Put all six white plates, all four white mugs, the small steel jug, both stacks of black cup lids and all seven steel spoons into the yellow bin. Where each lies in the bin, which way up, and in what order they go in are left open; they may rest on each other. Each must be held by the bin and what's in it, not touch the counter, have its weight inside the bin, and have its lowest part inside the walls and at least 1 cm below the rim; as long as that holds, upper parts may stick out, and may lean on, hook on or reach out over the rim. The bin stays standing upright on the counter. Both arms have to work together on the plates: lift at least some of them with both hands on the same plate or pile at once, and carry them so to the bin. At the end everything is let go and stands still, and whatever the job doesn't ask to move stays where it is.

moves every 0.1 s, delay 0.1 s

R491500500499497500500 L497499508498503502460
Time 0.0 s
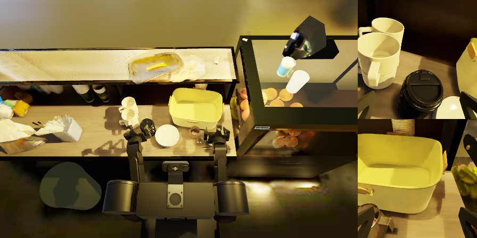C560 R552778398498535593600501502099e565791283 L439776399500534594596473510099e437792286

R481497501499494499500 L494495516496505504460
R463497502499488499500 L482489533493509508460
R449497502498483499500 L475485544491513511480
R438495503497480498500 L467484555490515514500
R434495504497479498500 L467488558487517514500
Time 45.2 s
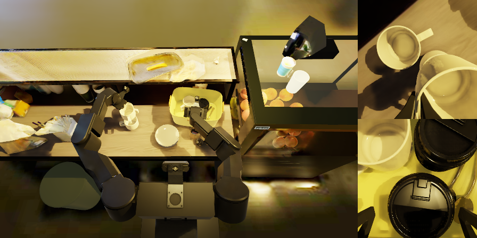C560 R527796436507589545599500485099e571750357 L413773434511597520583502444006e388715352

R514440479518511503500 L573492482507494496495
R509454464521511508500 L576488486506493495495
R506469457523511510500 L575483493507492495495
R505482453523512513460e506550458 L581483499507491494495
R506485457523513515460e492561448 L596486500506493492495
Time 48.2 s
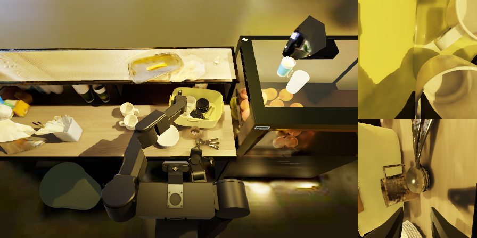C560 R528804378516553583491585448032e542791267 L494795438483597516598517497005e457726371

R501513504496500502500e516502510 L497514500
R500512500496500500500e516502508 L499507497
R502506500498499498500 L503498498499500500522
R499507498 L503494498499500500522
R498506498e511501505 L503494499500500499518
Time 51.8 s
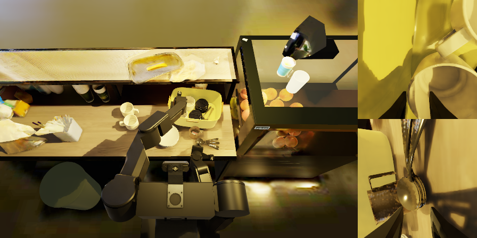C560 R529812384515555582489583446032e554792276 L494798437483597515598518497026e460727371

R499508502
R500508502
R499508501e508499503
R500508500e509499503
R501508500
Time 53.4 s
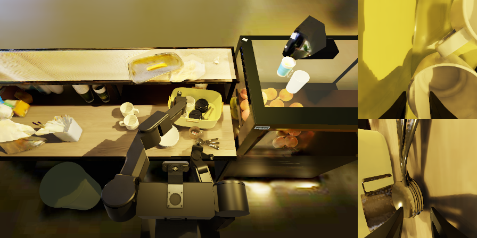C560 R529814386515554582488584447031e557792279 L494798437483597515598518497026e460727371

R505503510
R505503509
R504503508e506499509
R503505504e507499505
R503507501
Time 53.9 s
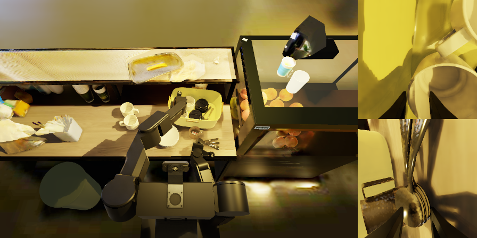C560 R531814390516555582488584446031e558792282 L494798437483597515598518497026e460727371

R500509496499500500490
R499511495499500500490
R500509496499500500487
R500507495499499499492
R500507495499499499481
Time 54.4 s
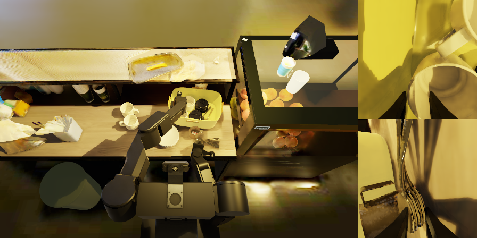C560 R531815391516554583487584448019e558792283 L494798437483597515598518497026e460727371

R500507495498500499482
R500507495498500500483
R499506495498500500484
R501506495498500499484
R500503495
R500500495
R500492496
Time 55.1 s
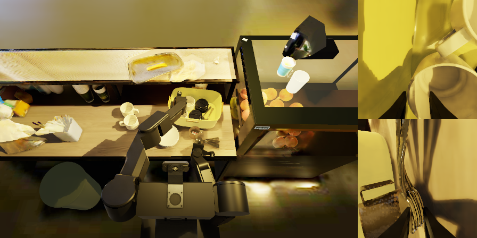C560 R531815390516555582489584447016e559792283 L494798437483597515598518497026e460727371

R500484497
R500478499
R499474501503501502490
R499475505504501502490
R500480507505501503490e503500505
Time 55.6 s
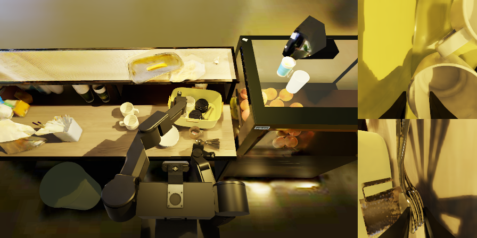C560 R531813387516558580491581443016e559792283 L494798437483597515598518497026e460727371

R501485507504501502490e503500505
R501486506504501501490
R502486506504501500490
R501486506504501501490
R501489505
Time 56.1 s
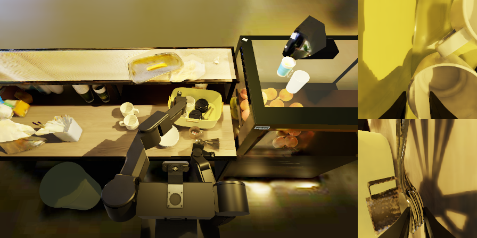C560 R530811388516557580489582444016e559792283 L494798437483597515598518497026e460727371

R500492504
R500495504
R500496503
R500497503
hold
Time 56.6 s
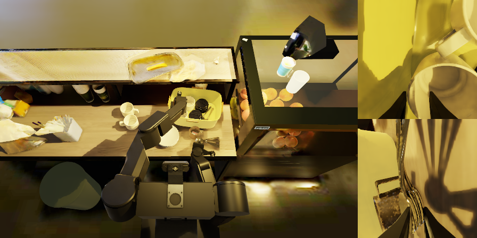C560 R530810388516556581488583445016e559792283 L494798437483597515598518497026e460727371

hold
hold
R500491500500499499490 L501491499
R501483501 L502481498
R502470504502497498490 L503463493506503498500
R503464506503495498490 L497452488511505496500
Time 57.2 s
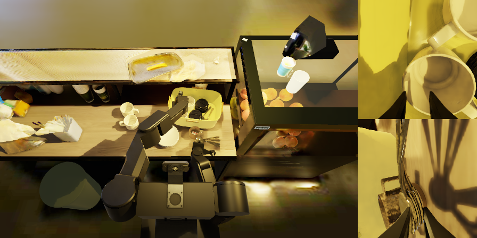C560 R530806388515557581491582444016e560792285 L497793435484598514599516498026e457726371

R506453509504493496490 L487455479515508489500
R507447512504491494490 L485459471517509485500
R506440523505489494490 L474478464515509478534e409523476
R505441530504487493490e508488555 L462498458512508474534e403543458
R503452541501486492490e509481565 L447522454508504475520
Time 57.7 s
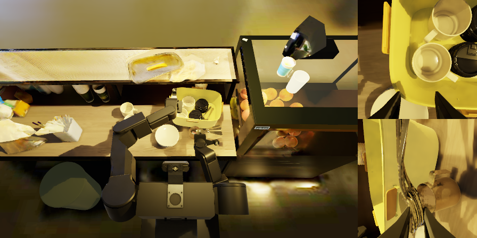C560 R531784395505555583509583445016e565788301 L490774426510591540599494490048e425729367

R500463547498487491490 L448532457508502476500
R498484554493486489490 L454534460507502477500
R499504556488486486490 L453533463507502478500
R500525551481488484490 L453533472506499483500
R503532548479490483490e512445557 L455536477503498488500
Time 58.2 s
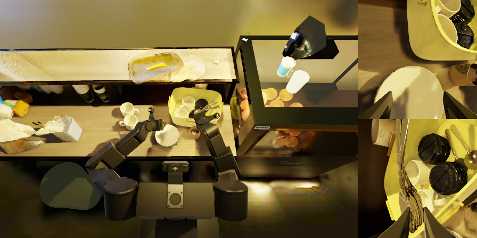C560 R528770422491564577540573444016e574767338 L467790407551569551585452478059e391753332

R507535540476491482490e505440554 L474530487501499494500
R513536533474493479490 L479528496499497500500e497509482
R521532524472493478490 L488517499e500507490
R527528517471493478490 L492510499499497501500
R535522511474492477490 L499505498
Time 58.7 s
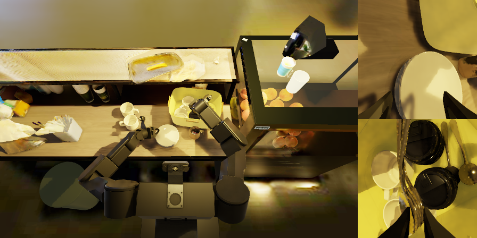C560 R526783435499592539570529435016e572735364 L461798404556564553582447478059e385757320

R539518506475491477490 L500504498
R533513502478488481490e458453517 L500504498
R529508502481487483490e459473510 L500504498
R528508499484488487490 L501503498
R528504501487488488490
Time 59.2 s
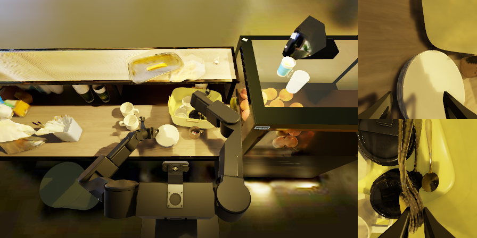C560 R537789434516599505587488451016e559709374 L460799404555565553582448478059e385757320

R524502501488489491490
R520503501489489492490
R516505501490489494490
R517507502491490494490
R513514501495495495490
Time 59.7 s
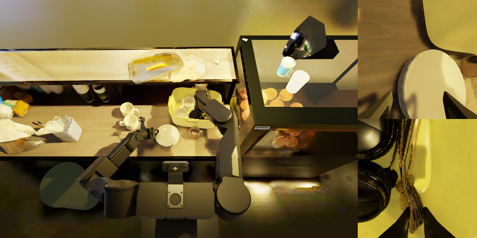C560 R545791433527595488594471480016e552708375 L460799404555565553583448478059e385757319

R508520500499500496490
R504525493
R504523490
R507526488499501499490e509520497
R507532486e509525496
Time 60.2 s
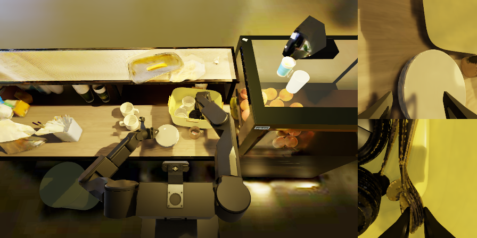C560 R549797433534594489592465485016e549714374 L460799404555565553583448478059e385757319

R508536483496503502490
R510530485496502501490
R508521489497503500490
R507514491497503500490
R506506493498502499515
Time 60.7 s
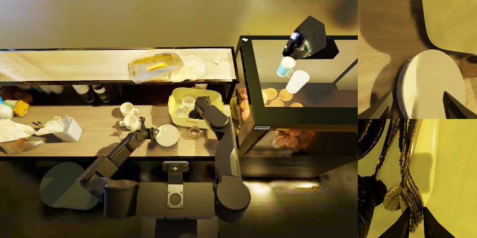C560 R550805430531594487593467485015e550719373 L460799404555565553582448478059e385758319

R505501493498502499515
R505501494498501500513
R504503497
R504502499
R504501499
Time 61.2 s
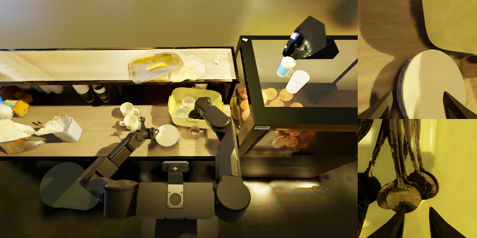C560 R550806428531594484593467485028e551719373 L460799404555565553582448478059e385758319

R504501499
R504501499
R503501499
R502501499
R502501499
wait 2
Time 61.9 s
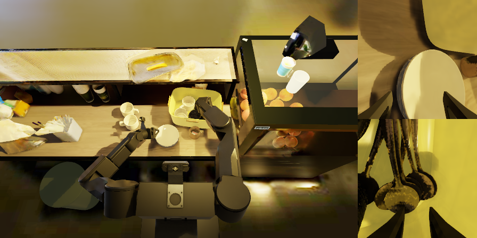C560 R551806428531594484593466485028e552719373 L460799404555565553582448478059e385758319

hold
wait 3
R497492500
R495483501
R483465503504500503500
R473451503507500505500
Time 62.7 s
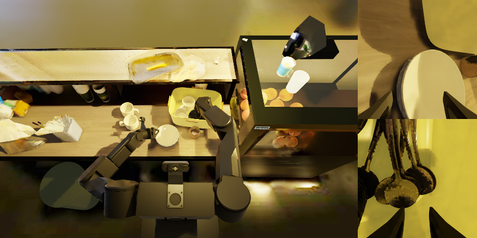C560 R550801427532594484592466481028e555715373 L460799404555565553582448478059e385758319

R457447496508497510500
R445451490509496512500
R437460480509495513531
R436464476510496513531
R435474469511495515518
